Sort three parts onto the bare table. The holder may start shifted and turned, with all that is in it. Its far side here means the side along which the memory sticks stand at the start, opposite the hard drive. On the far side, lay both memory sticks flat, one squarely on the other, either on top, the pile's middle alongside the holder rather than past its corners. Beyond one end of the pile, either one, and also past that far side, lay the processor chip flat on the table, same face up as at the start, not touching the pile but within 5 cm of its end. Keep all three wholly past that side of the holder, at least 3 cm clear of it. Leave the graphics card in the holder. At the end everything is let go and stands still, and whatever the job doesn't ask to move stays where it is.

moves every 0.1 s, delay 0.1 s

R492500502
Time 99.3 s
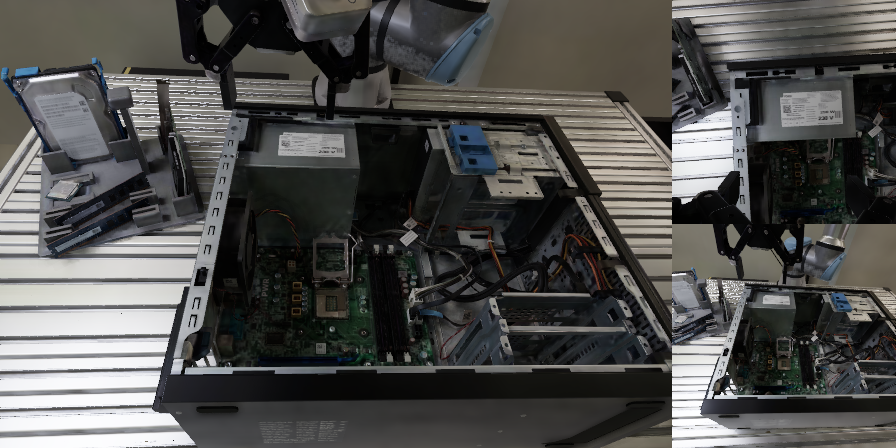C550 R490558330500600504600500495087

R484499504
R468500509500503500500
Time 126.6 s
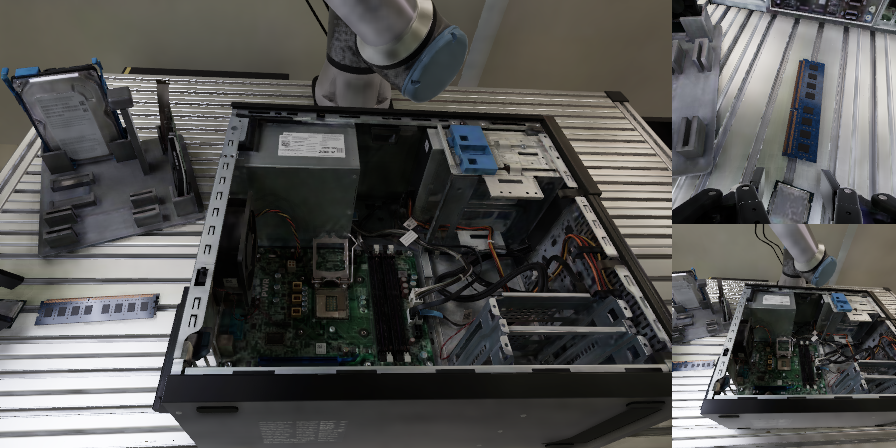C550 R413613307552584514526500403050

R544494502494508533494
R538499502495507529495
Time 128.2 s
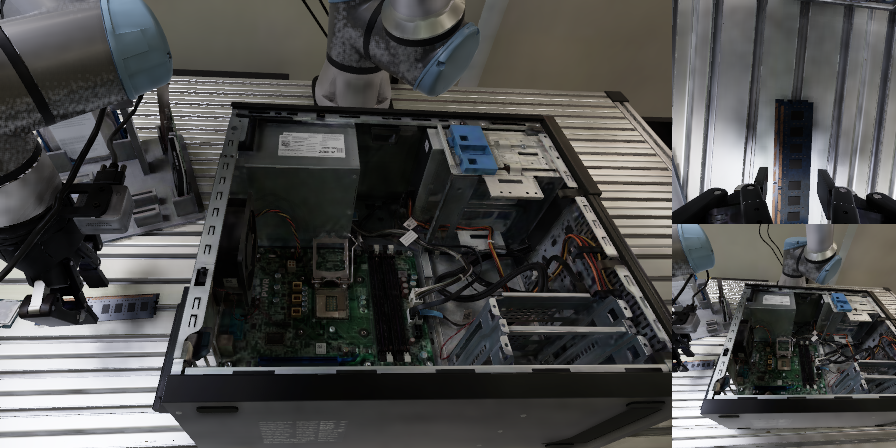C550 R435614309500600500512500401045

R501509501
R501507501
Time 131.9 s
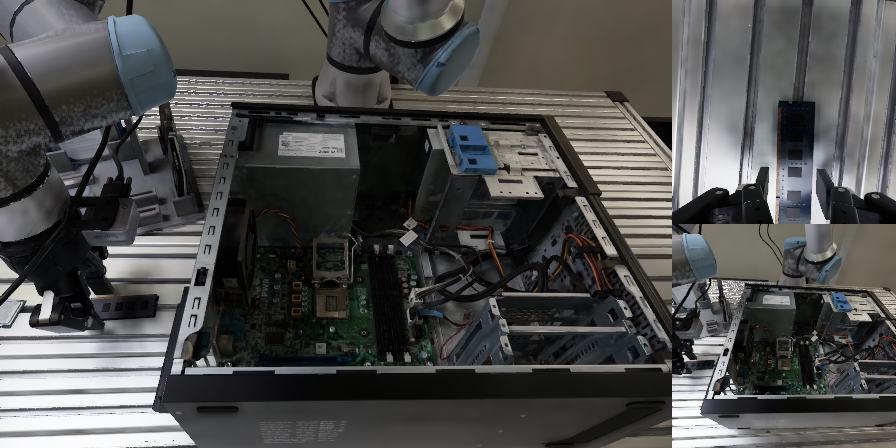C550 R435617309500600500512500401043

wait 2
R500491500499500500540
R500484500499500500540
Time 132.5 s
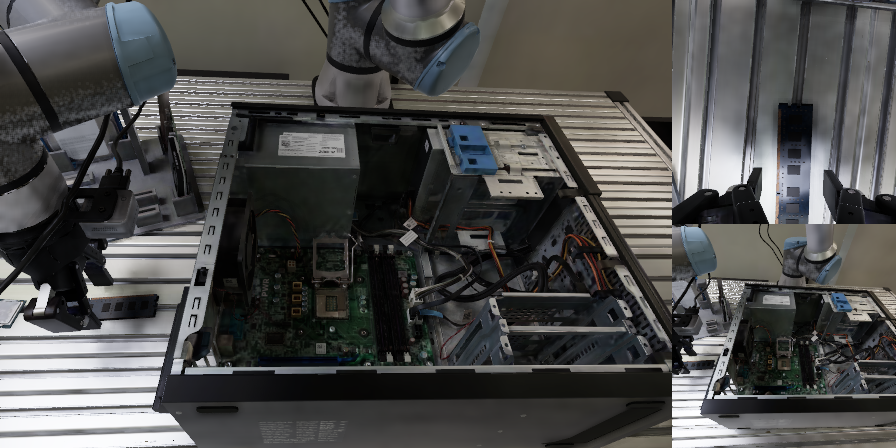C550 R435614309501600500512500401060

R498456499500500500522
R498461499499500500510
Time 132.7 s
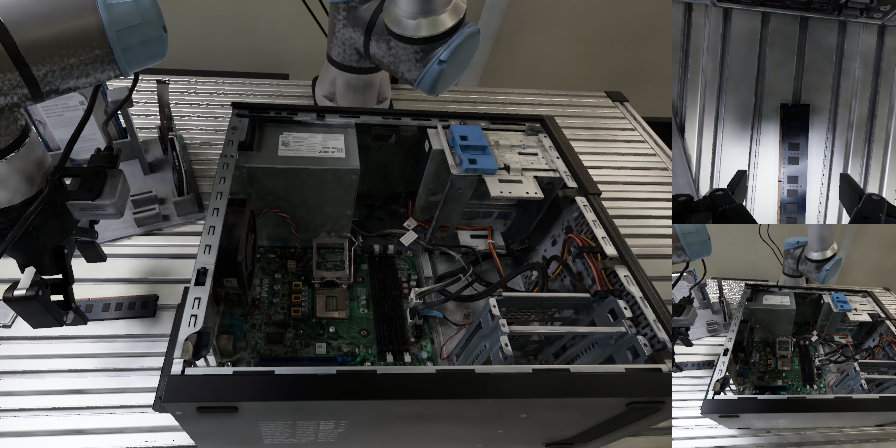C550 R435606309501600500512500401082

R498472499
R498480500
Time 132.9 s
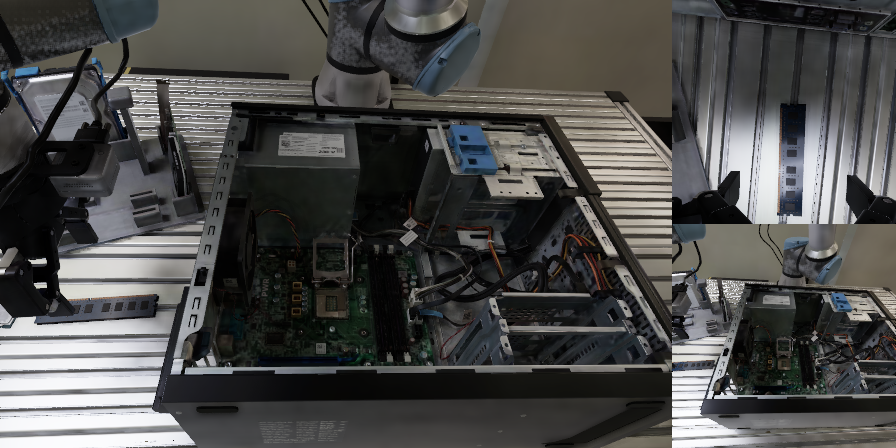C550 R435600309501600500512500401087

R499490500
R498495500
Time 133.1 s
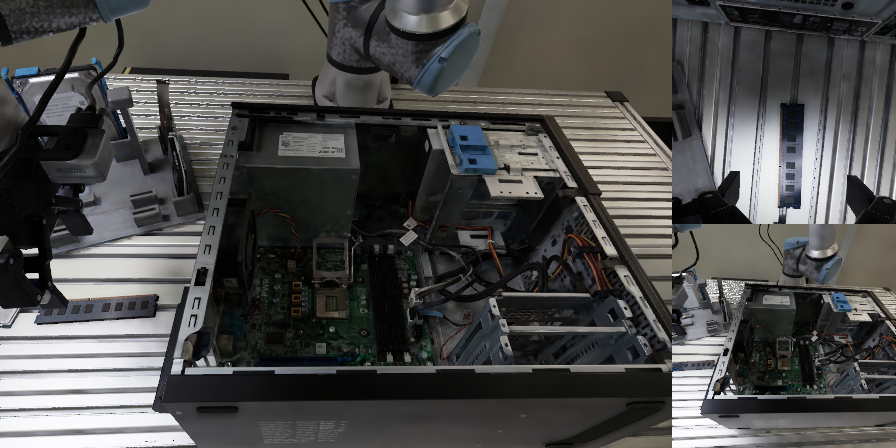C550 R435597309501600500512500401087

R498498499
R498499499
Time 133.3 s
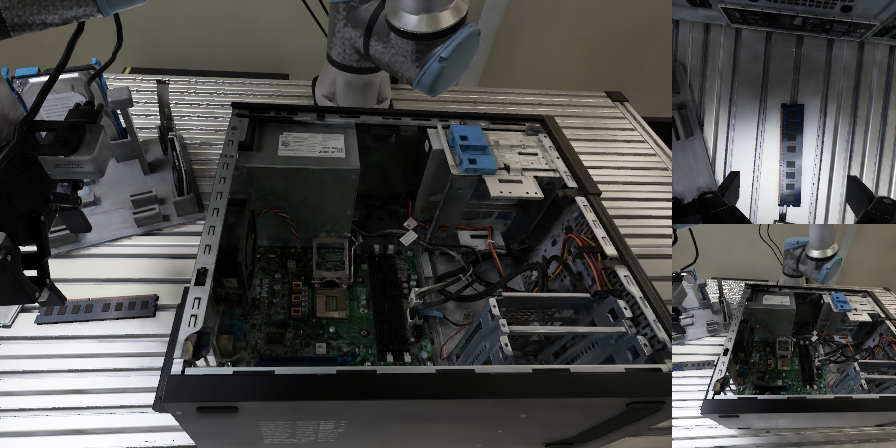C550 R435596309501600500512500401087

hold
hold
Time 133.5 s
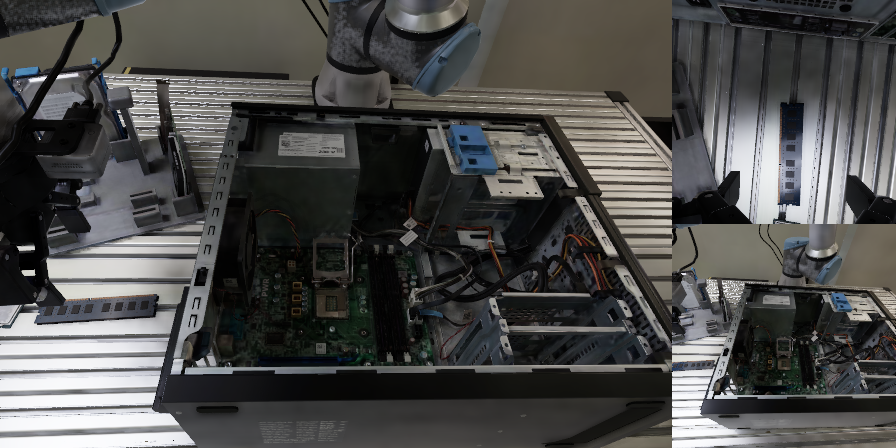C550 R435596309501600500512500401087

hold
hold
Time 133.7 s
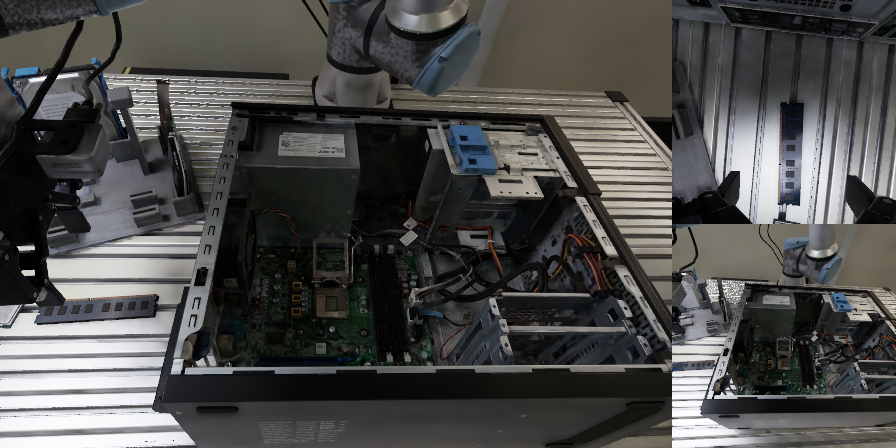C550 R435596309501600500512500401087

hold
hold
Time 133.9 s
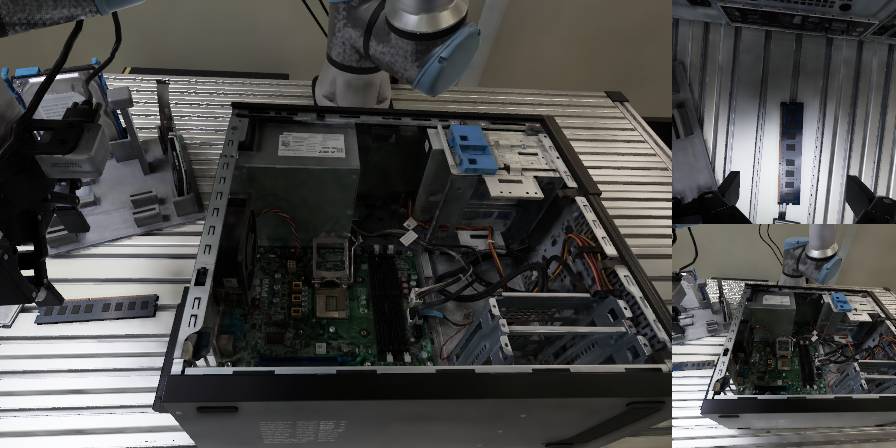C550 R435596309501600500512500401087

hold
hold
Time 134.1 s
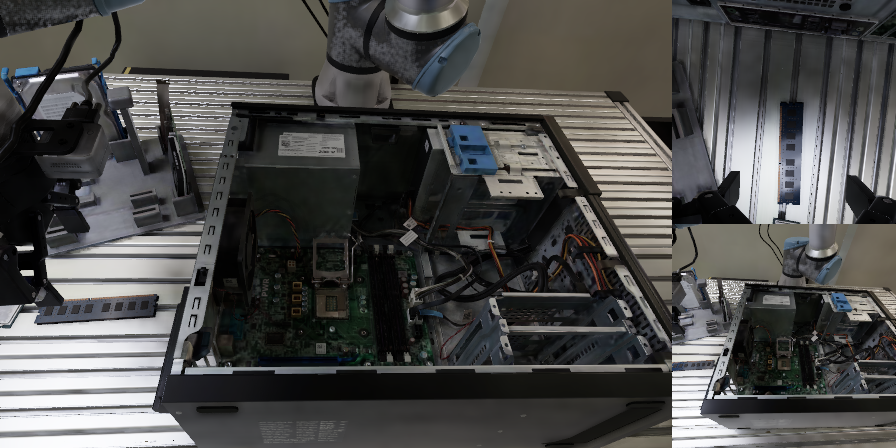C550 R435596309501600500512500401087

hold
hold
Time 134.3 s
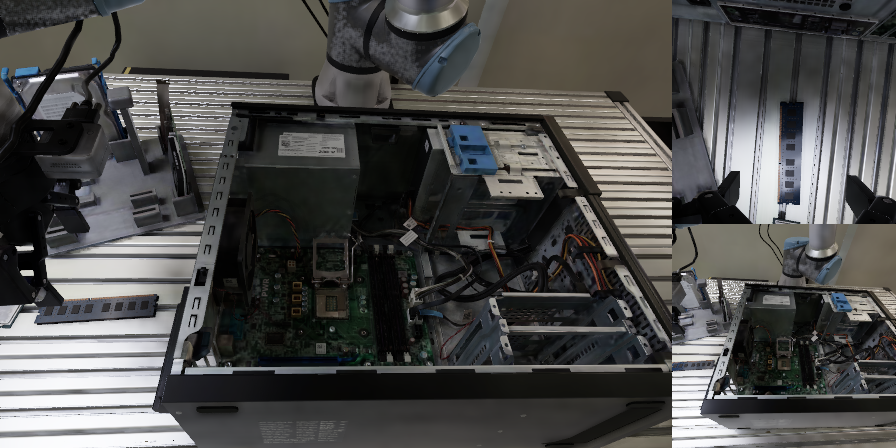C550 R435596309501600500512500401087

hold
hold
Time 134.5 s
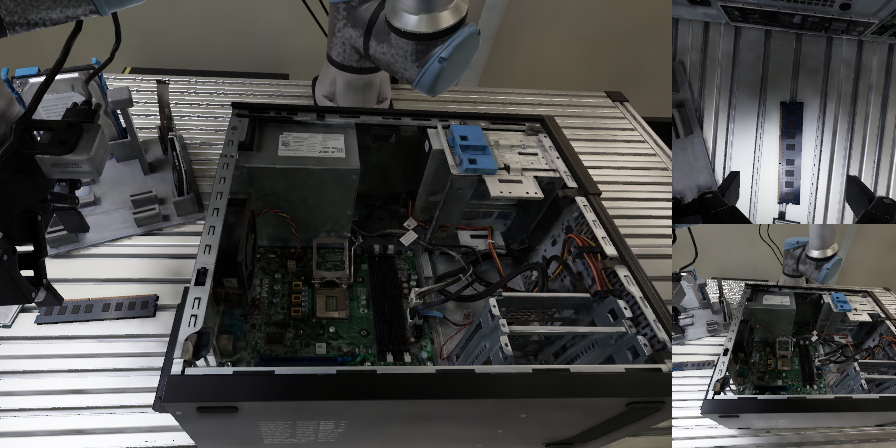C550 R435596309501600500512500401087

done
